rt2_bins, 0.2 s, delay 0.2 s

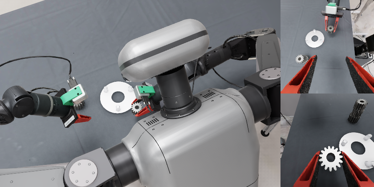R 270 -1 82, 10 78 -62, 99 -15 -2, 42. L 273 183 228, 0 -64 -77, -100 0 0, 61. Camera -226 235 1188, 43 -21 -88, -44 -90 0

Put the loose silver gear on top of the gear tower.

0 168 167 144 128 127 111 255 128 128 128 128 128 128 96
